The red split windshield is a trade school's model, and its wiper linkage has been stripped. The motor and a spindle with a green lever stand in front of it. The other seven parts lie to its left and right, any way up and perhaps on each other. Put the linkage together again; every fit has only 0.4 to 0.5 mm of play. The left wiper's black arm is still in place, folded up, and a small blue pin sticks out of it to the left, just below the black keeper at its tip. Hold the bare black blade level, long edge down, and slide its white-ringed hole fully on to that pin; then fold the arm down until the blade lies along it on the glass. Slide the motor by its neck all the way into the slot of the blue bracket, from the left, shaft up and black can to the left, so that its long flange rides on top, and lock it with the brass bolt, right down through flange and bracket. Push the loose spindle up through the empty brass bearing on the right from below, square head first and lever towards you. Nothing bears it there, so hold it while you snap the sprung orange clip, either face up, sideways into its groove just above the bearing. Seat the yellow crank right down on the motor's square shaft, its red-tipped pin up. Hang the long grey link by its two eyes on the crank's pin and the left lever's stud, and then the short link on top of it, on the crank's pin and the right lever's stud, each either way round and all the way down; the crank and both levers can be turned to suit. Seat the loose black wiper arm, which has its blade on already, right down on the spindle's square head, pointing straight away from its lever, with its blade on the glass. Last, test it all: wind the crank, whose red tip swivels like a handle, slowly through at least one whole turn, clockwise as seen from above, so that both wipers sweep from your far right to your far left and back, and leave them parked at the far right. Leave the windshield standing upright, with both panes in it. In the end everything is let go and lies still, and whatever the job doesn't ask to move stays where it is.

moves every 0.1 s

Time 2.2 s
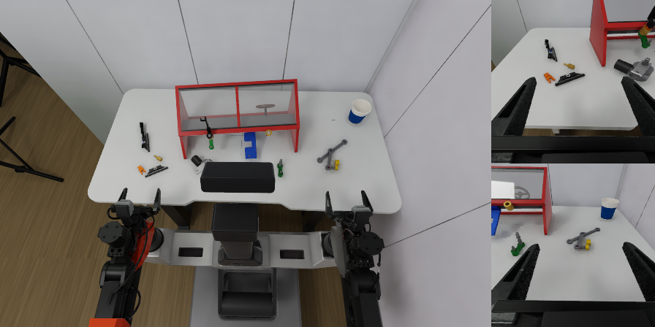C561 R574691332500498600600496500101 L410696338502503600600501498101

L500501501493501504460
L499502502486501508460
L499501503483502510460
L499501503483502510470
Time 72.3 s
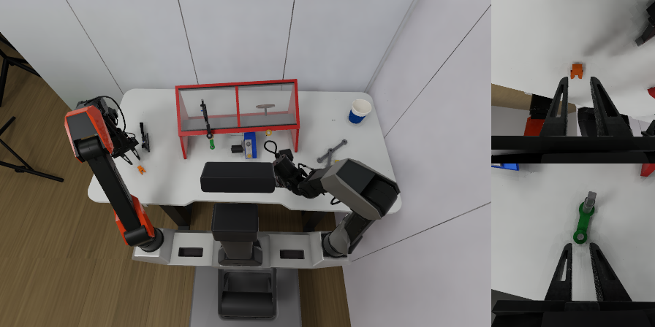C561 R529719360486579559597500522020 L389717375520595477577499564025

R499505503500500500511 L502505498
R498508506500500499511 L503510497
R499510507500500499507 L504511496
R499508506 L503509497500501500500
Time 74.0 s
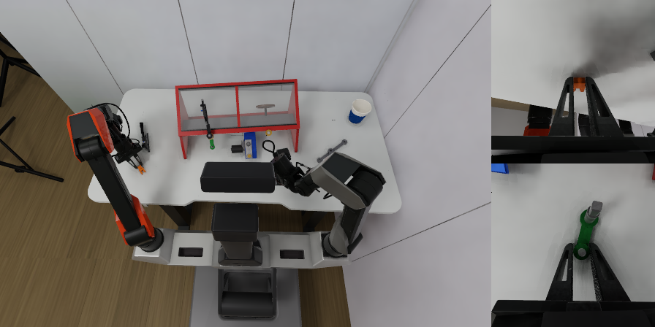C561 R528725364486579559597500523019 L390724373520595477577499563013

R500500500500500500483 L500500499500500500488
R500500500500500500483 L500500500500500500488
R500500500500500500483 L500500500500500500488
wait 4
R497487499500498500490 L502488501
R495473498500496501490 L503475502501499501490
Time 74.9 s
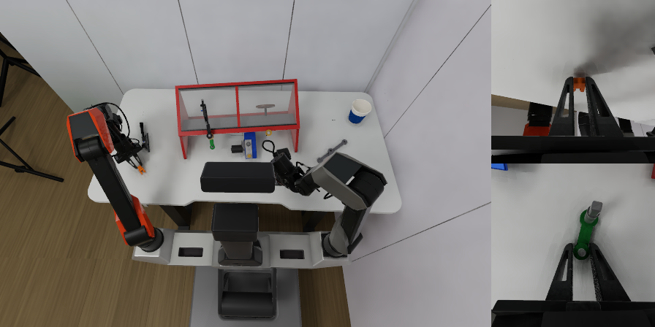C561 R529723363487581557597499524019 L390722373520595476577500564013

R490475499501492503490 L515473508504498502490
R486483501503490504490 L526477511507497502490
R488493500502490502490 L534482511507497501490
R487498511505491502490 L534483508507497500490
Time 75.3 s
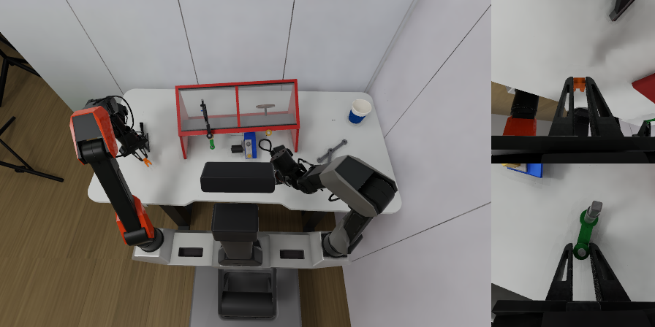C561 R524718363476579557593501537019 L400714376519597485573496568013

R487501522508492502490 L534483506507497499490
R488506527508494501490 L535483505507497499490
R494505516504497501490 L522489503504499500490
R495503517505497501490 L523489500504499499490
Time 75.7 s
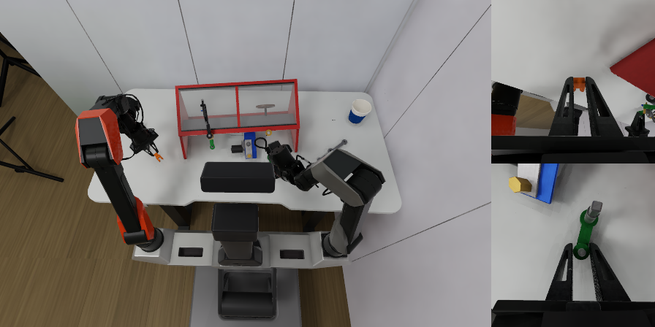C561 R520719371470573562589499545019 L411708378521598493570491571013

R494501523509495501490 L528487500504496497490
R493503528510495501490 L535483499506498496490
R497505517505498500490 L522488499505500498490
R498503516506498500490 L522489497504499498490
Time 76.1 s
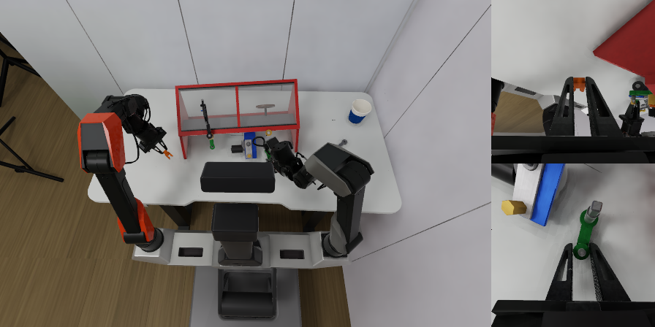C561 R518720379466566567587494550019 L421703378525597499566484573013

R497500521509496500490 L529487496503497496490
R497502525511496500490 L536483494504498495490
R500504515506498499490 L522488496504500498490
R500503514506498499490 L522489498504499498490
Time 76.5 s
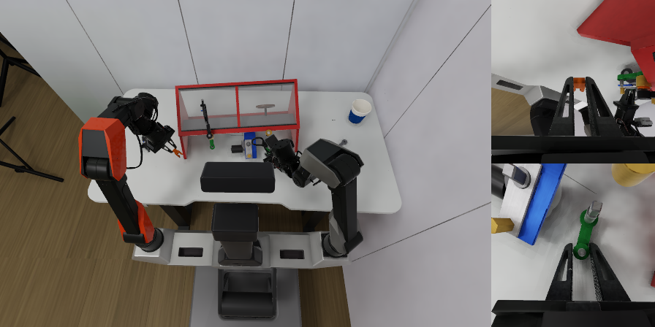C561 R518722386464560572584488552019 L431698376529596504563478574013

R500499518509497499490 L529488500503497496490
R501500522510497499490 L537485499504498495490
R502503513506498499490 L524489499503499497490
R503500512506499499490 L524490502503499498490
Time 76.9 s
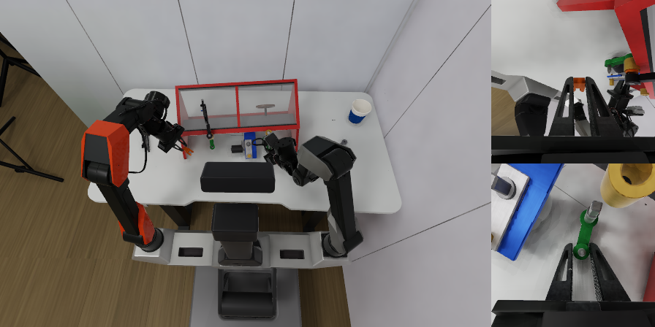C561 R518722393462552576582480554019 L441695375533594508558473577013

R503498513509498499490 L530491506503496498490
R504497517510498499490 L538490507504497497490
R503501510505499499490 L524494504503500498490
R501497502 L523496507503499499490
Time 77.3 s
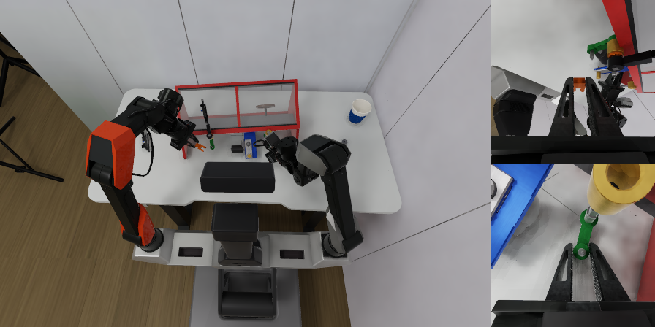C561 R519722397461546580580473554019 L453691377536592513553468579013

R499490497 L528496512502495499490
R498488496 L538495514503496499490
R499491497 L525497509
R498495499 L524499510503499499490
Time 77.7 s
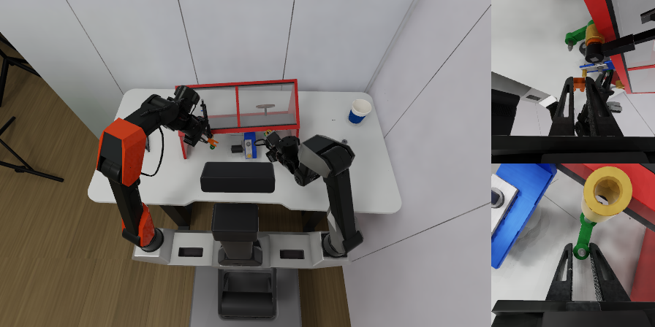C561 R520719397461544581580473553019 L463690381536592517548466581013

R499498499 L527500515503495499490
R498498500 L535501518504495499490
R498497500 L524502511
R498497500 L524503510502498500490
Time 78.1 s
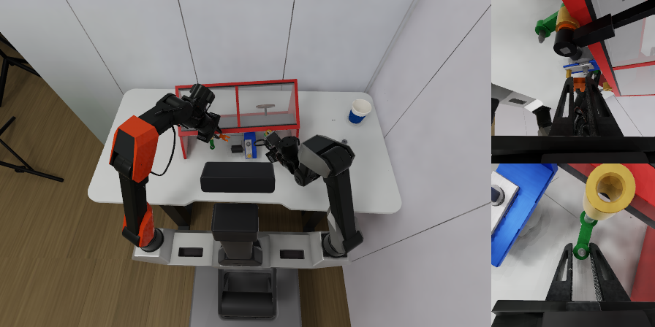C561 R520719396461545580580473554019 L473691386535591523542463583013

R499498500 L528503514503495500490
L536504516504495499490
L525505510502498500490
L525505508502498499490
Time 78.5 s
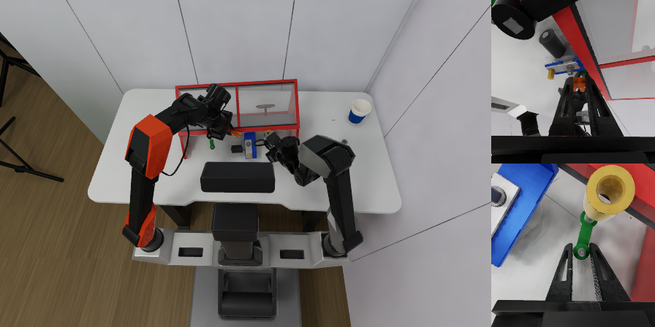C561 R520719396461545580580473554019 L484692391534590529536460584013

L530503510504495498490
L535504509504495498490
L526506506502498499490
L520505504502498498490
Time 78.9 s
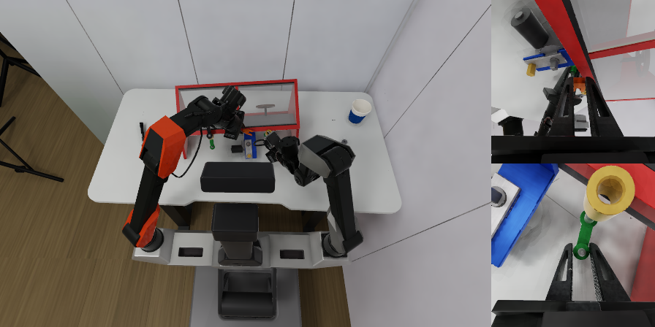C561 R520719396461545580580473554019 L495694394534588534529456585013

L518503504502497498490
L519501502503498498490
L516502501502498499490
L513503501501498499490
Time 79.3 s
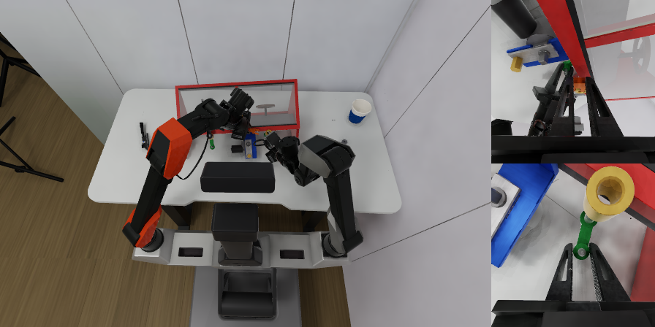C561 R519719396461545581580473554019 L501695395534586537525453585013

L510501502
L509501502501499499490
L508501502
L508502501501499499490
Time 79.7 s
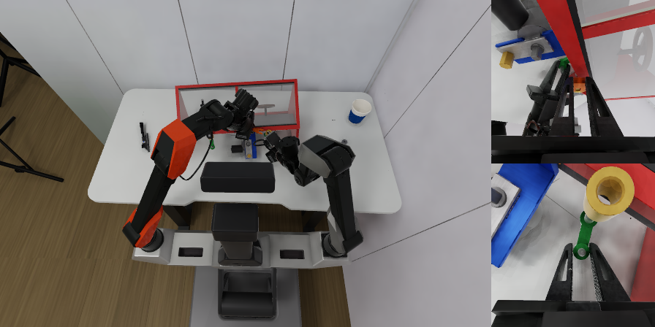C561 R519719396461545581580473554019 L504695395535585539523452585013

L508501501
L505500500
L503500500
hold
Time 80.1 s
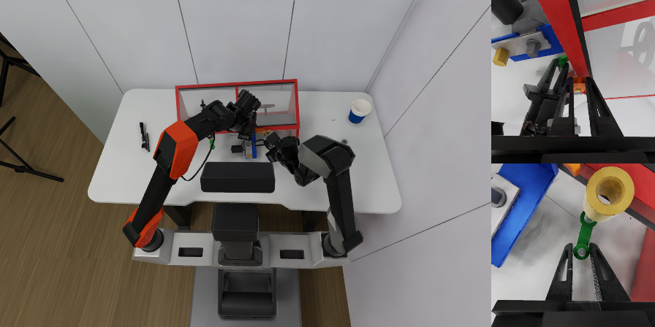C561 R519719396461545581580473554019 L506696395535585539522451585013

hold
R500499500
R500497499501499500490
R500496499
R500497498501500500490
R501497497
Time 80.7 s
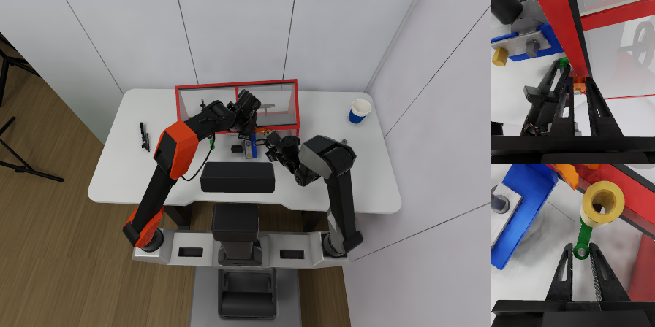C561 R519717396461543581580472553019 L506696395535585540522451584013

R501497495
R501495495
R500494496
R500496497
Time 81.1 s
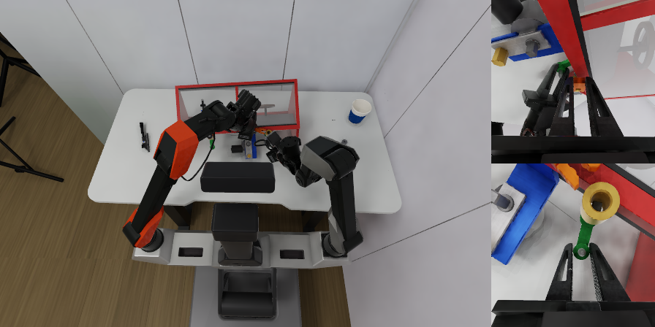C561 R520716395461544581580472553019 L506696395535585540522451584013

R499498499
R499500499
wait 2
R499497497499499501490
R500493494
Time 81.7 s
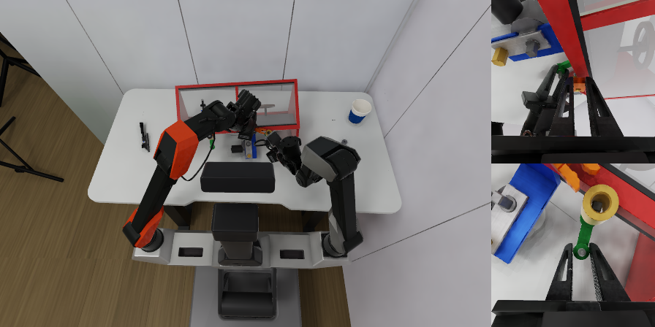C561 R520715394461544581580472554019 L506696395535585540522451584013

R501488492
R501486491
R500484491
R501485490
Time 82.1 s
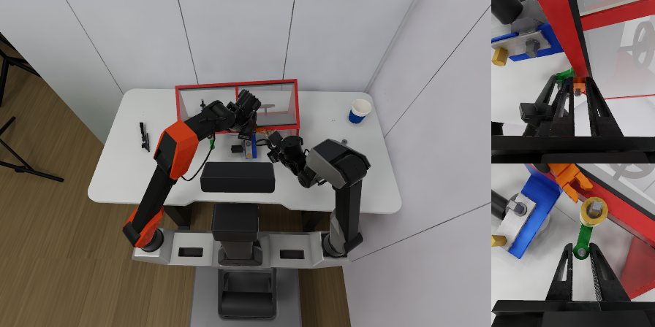C561 R520710391461544581580473554019 L506696395535585540522451584013

R500490494
R500496497
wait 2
L501501500
L502501500
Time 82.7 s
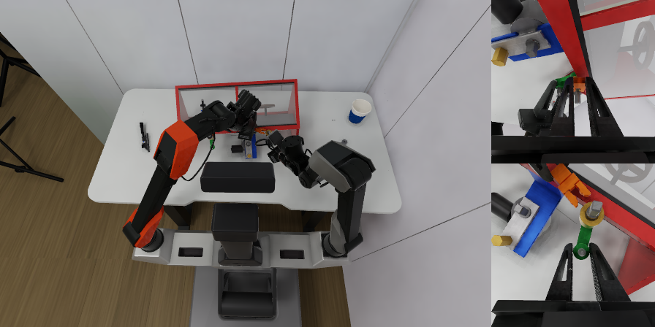C561 R520708390460544581580473554019 L506696395535585540522451584013

L503502500500499500490
L503502500
L503502499
L503502500
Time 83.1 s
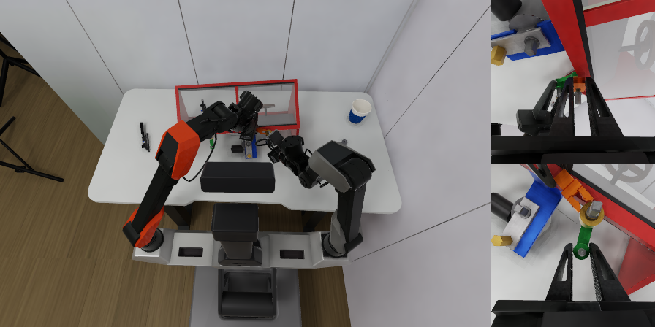C561 R520708390460544581580473554019 L507696395535585540521451585013

L504502501
L505503502
L506504500
L506503499
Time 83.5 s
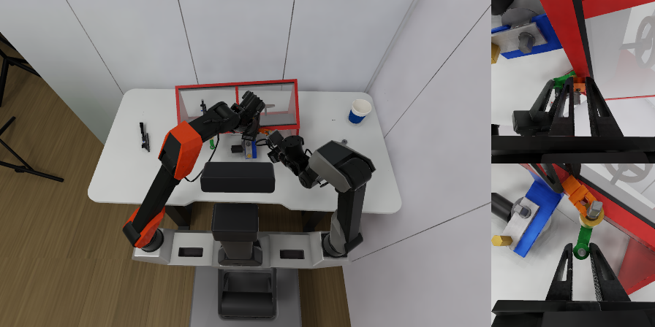C561 R520708390460544581580473554019 L509697396535584540521451585013

L507503498
L507502499
L507502499
L508502499
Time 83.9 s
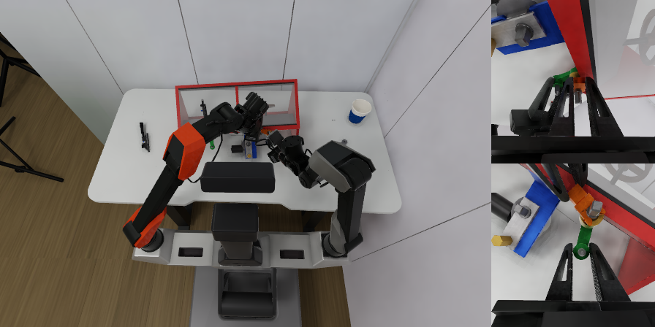C561 R520708390460544581580473554019 L512697395535585540521451585013

L505502499
L502501500
L501502499
L501502499
L501501499
L502501500
hold
L501502499
hold
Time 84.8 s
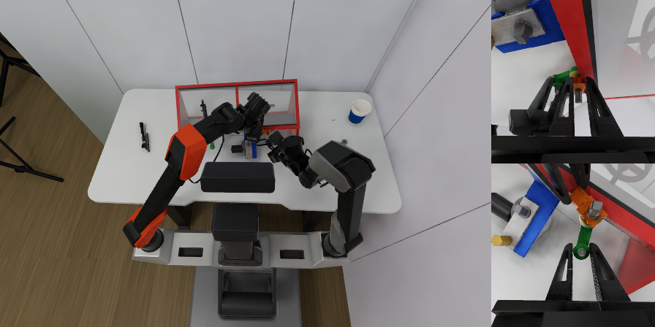C561 R520708390460544581580473554019 L512697395534585540521451585013

hold
hold
hold
R500500500500500501514 L501500500500499500514
R500500500500500501508 L501500500500499500508
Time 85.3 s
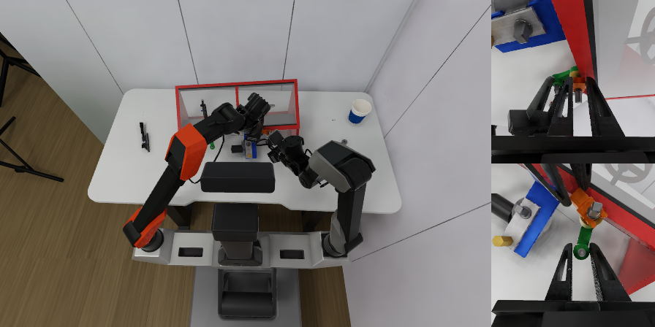C561 R520708390460543581580473554020 L512697395534585541521451585015

R500500500500500500506 L500501500500500501505
R502504500 L497498501
R502503500 L497496502
R502502500 L497497501
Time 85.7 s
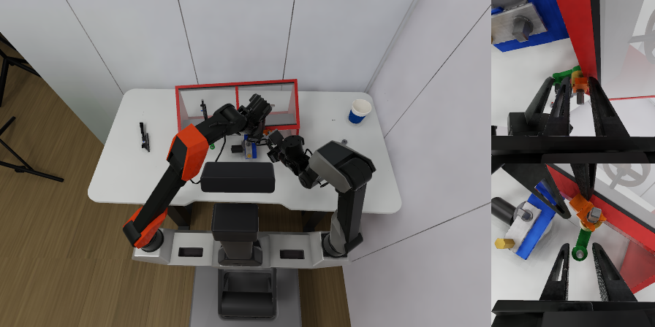C561 R520707390459542581580473554027 L513698394534585540521451585021

R501502500 L498498501
R509497488499502500500 L493489497
R516491477 L488479494501501500500
R515487476500501500500 L488475495
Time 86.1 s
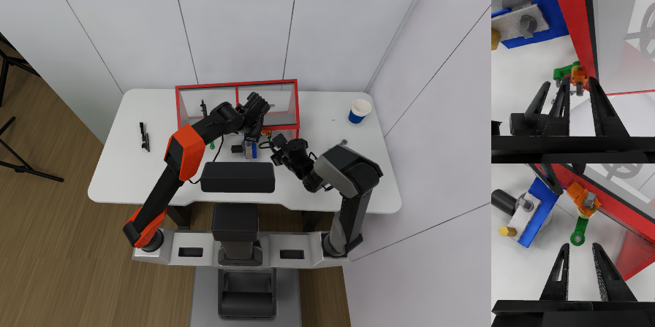C561 R523706386461544581580474553027 L512695393534585540522451585021

R519496484498506501500 L478479502504503502500
R524505489496510501500 L468487508505506506500
R528511490495512500500 L461490512505505508500
R518506494497508500500 L474492509503502504500
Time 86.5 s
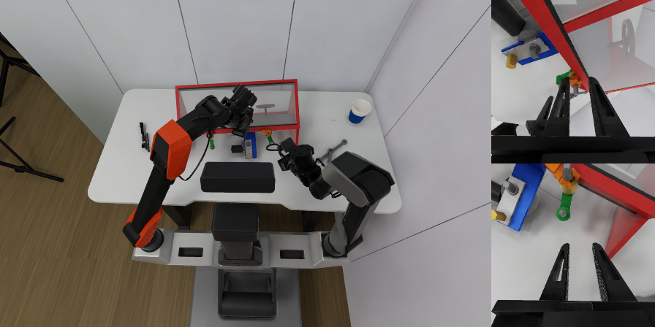C561 R531707380469546583586476545027 L501689395532585543532448579021

R517505496497508500500 L475492505504503504500
R522506496496510500500 L469493504505506506500
R526508495495512500500 L461493504505506507500
R518505497497508500500 L471492505504503504500
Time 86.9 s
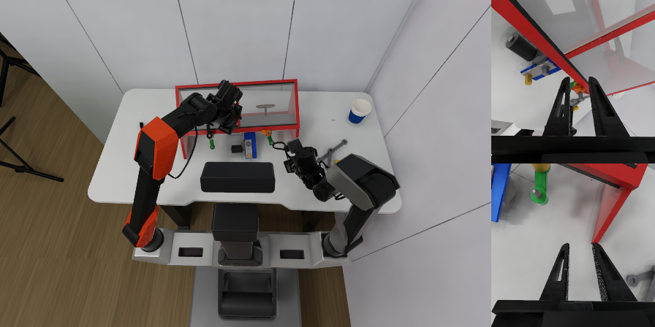C561 R539709378481551584592479534027 L489685397529583547542445572021

R516505499498508500500 L472495502504503505500
R521506501497510500500 L468497500505506507500
R524507501495512500500 L460498499504506508500
R517504502497508500500 L471495500503502505500
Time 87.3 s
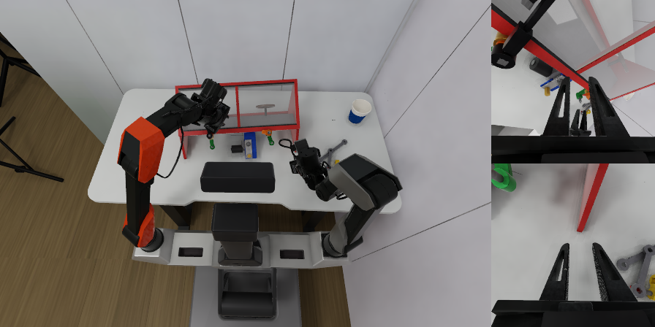C561 R547713378492556583595480523027 L478683397526583550553445565021

R515502503498508500500 L472497498503503505500
R519503504497510501500 L468500495504506507500
R523504504496512501500 L459501493504505508500
R516501504498508500500 L472497496504503505500
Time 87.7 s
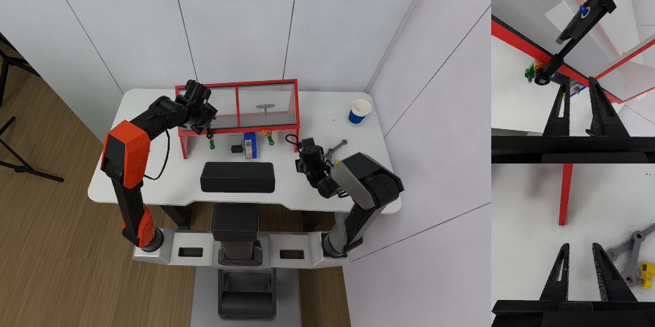C561 R553715378501560580597482513027 L467683395523582552562447557021

R515501503498508500500 L474499493503503505500
R519502503497511501500 L470503490503505508500
R523502503496513500500 L461504488503505509500
R515500503498508500500 L474500492503503505500
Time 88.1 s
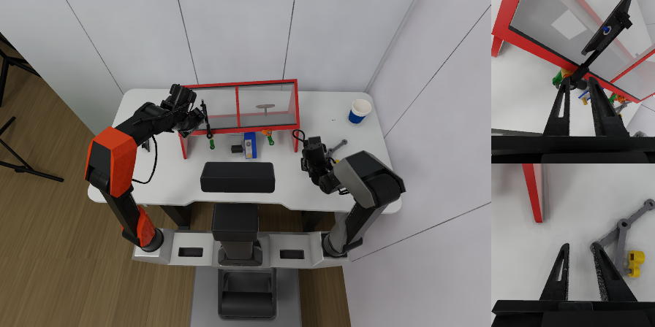C561 R561716378513564576598481499027 L455683392519581555572451549021

R515500501498508500500 L475503490503503505500
R520501499497511501500 L471506487503506508500
R524501500497512500500 L463508483503505510500
R516499501499508500500 L475503489503502506500
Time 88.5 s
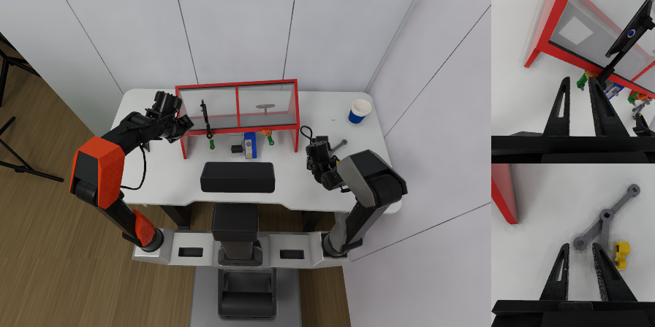C561 R567717377521567571598481489027 L446685388515581557580456541021

R515500500499508500500 L477505487502503506500
R519501498497511500500 L474509484502506508500
R523501497497513500500 L467511479502505509500
R516499499499508500500 L478506485502502506500
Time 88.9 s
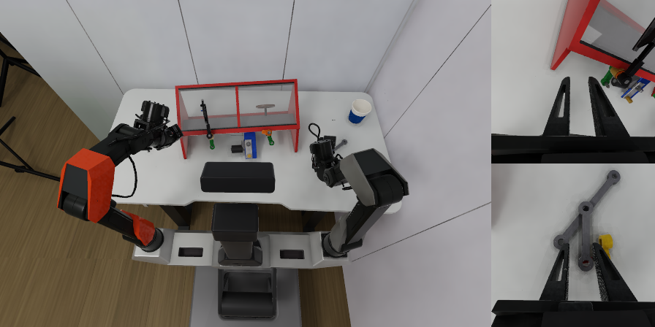C561 R575718375531570564595480475027 L435688381511580559587464533021

R507499501500503500500 L480508484501502506500
R502498502 L477512481502505508500
R500498502 L472514477501505509500
R500498502 L480508484501503506500
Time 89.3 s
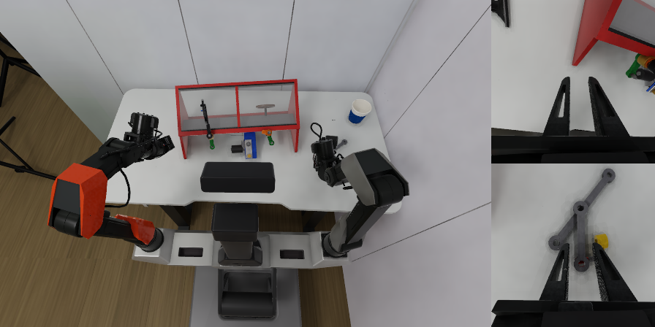C561 R576718375532570564595480474027 L426691374507579560593473525021

R500498502 L485508487501502505500
R500498501 L487509488501502505500
L487509486500502505500
L489507489501502504500
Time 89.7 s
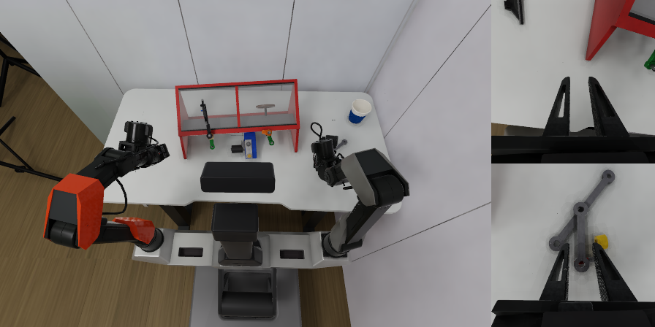C561 R576718375532570564595481474027 L422694370504579561595479521021

L491506492501501503500
L493505493
L494504495500501502500
L494504495500501503500
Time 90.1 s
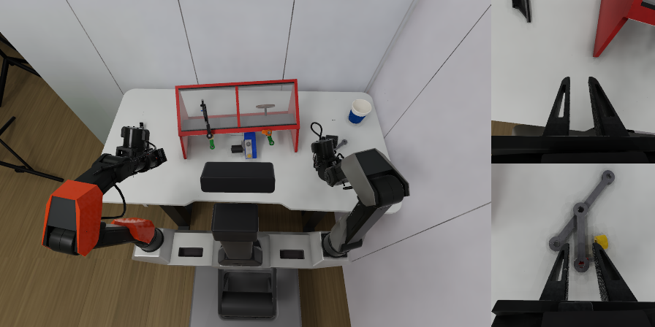C561 R576718375532570564595481474027 L420696368503579562596481519021

L494504495
L494504494500501502500
L495502496
L498501499
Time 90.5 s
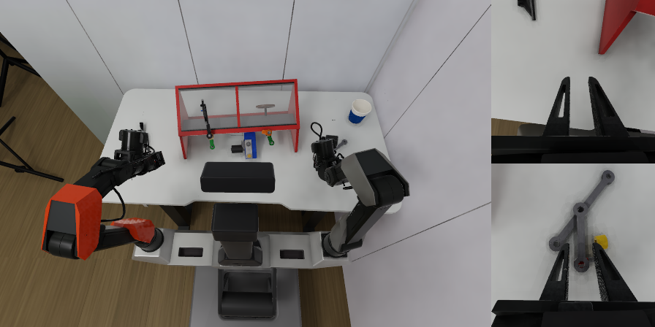C561 R576718375532570564595481474027 L418697366502579562597484518021

hold
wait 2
R502505503500500500491
R504509505501500500491
R505512505500500499494
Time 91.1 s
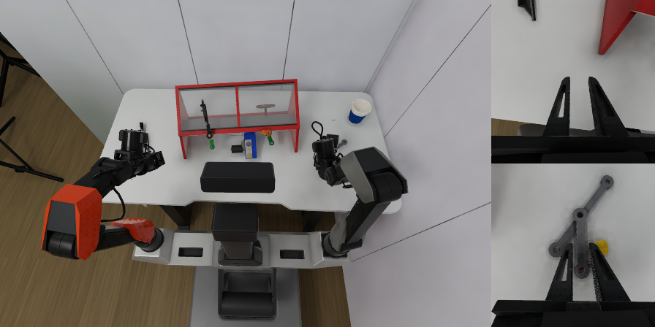C561 R577719377532568565594481473018 L418697366502579562597484518021

R504513501
R503509501
R502508501
R502507502
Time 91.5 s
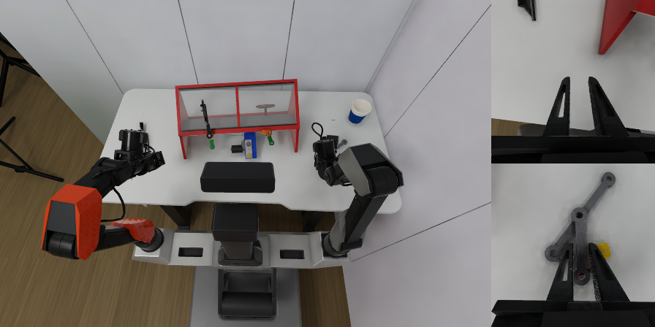C561 R578721378533569565594480473017 L418697366502579562597484518021

R502508503
R502507502
R501505500
R501503499
